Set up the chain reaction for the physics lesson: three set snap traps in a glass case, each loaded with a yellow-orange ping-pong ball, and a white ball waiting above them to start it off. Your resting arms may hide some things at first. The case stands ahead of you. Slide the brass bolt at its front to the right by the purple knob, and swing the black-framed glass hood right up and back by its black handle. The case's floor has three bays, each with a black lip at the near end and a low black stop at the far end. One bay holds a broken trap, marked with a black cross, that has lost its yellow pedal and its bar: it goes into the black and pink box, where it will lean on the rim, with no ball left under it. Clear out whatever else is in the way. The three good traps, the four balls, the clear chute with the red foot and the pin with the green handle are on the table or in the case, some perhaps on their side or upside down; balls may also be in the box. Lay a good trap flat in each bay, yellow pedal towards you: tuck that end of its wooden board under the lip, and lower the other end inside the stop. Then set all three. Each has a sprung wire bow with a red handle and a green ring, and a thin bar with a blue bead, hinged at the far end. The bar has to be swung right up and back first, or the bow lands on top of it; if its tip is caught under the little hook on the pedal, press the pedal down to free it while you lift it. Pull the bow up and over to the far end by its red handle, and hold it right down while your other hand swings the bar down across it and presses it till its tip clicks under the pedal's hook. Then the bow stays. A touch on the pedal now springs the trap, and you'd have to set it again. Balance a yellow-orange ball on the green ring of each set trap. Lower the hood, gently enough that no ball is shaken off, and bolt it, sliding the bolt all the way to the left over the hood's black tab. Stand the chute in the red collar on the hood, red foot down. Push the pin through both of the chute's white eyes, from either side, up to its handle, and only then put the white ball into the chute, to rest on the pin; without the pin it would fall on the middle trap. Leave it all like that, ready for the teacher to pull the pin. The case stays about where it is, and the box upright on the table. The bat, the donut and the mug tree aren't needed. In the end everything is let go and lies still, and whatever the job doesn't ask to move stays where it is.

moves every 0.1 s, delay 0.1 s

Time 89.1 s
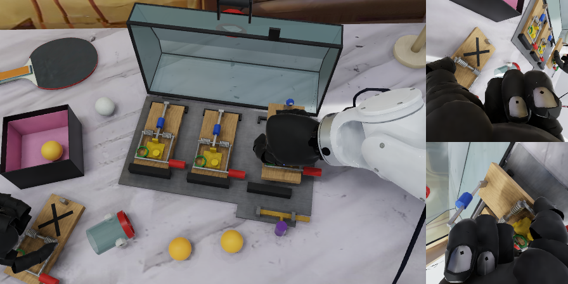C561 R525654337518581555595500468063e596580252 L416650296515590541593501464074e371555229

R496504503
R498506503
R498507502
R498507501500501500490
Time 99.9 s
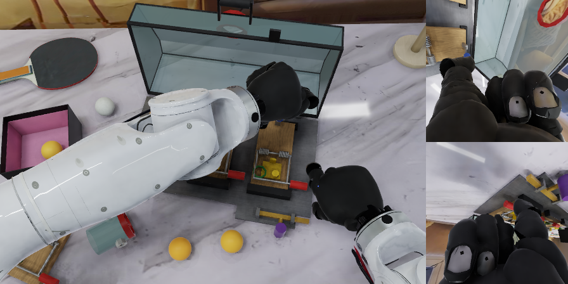C561 R538657310474594521482517403029e607588214 L521637346514589543576462552041e423590264

R502498503
R502498503
R502499502
R502499502
R501499501
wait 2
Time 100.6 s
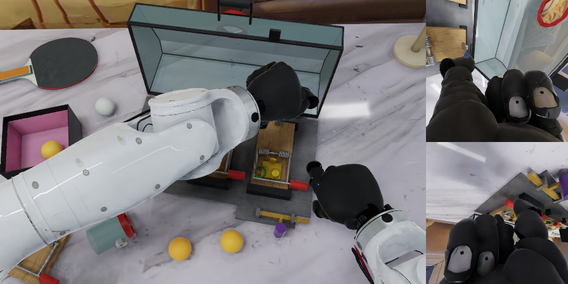C561 R538656310474594522482518403029e607588214 L521637346514589543576462553041e423590264

hold
L503513499
L506526497
L506530493
L504525494
L506516496
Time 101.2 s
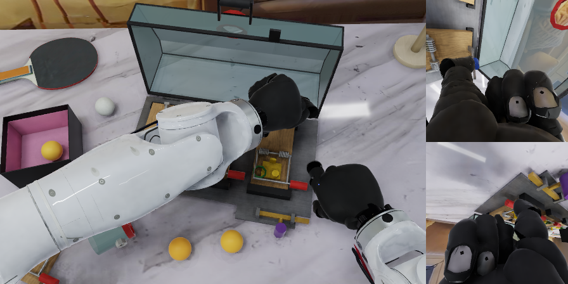C561 R538656310474594522482518403029e607588214 L522644346514589543576462553041e426592263

L508512496
L514505496
L516502497
L513494507
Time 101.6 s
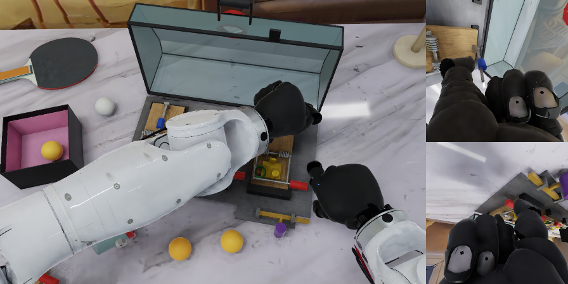C561 R538656310474594522482518403029e607588214 L525648345514589543576462553041e430593263

L507488518
L504488519
L504493513
L503497507
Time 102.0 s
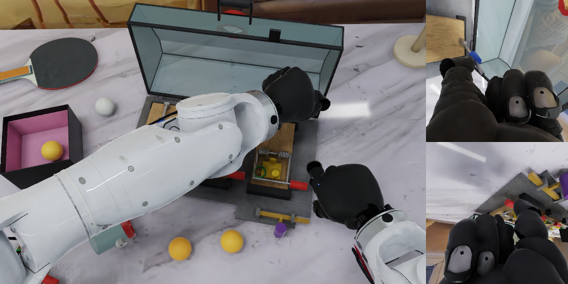C561 R538656310474594522482518403029e607588214 L528645351514589543576462553041e434591266

L502497506
L503497506
L503497507
L503497506
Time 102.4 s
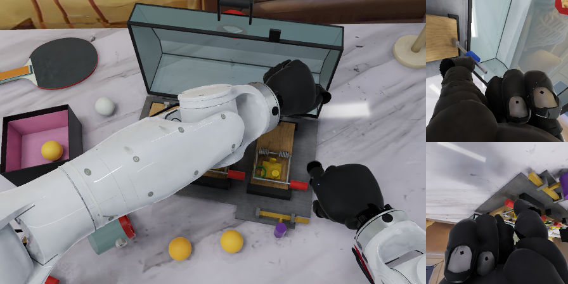C561 R538656310474594522482518403029e607588214 L529644354514589543576463553041e436590267

L502498503
L502499500
L502500499
L502500499
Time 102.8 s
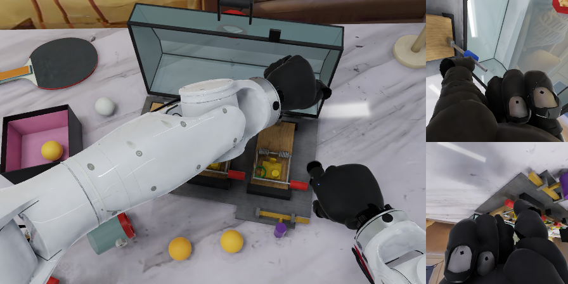C561 R538656310474594522482518403029e607589214 L529643355514589543576463553041e437589268

hold
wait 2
R491505509 L494491490
R482510519 L488482479499500500500
R479510521 L486481477498499499500
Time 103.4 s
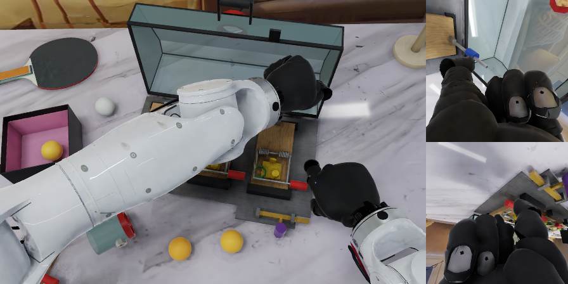C561 R536658313475594522482518403029e605590215 L528641353514589543576463553041e435589267

R488511513 L491485485493495495500
R495514505 L494487492488492492500
R498514501 L494492495487490491508
R498512501 L493497496487490491508
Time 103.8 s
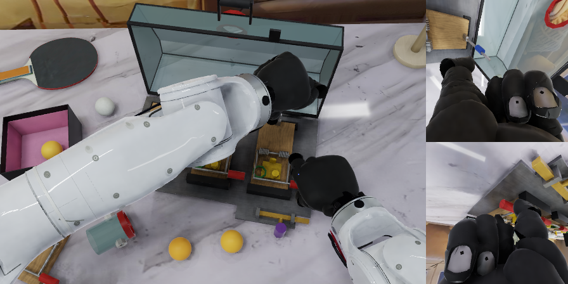C561 R532663317475594522481518403029e600596219 L524635347518593532569465564042e427591265

R499511501 L493502495486490491506
R500511500 L492501496486489491500
R499506500 L493501495486489491506
R499503499 L495500494486490491505
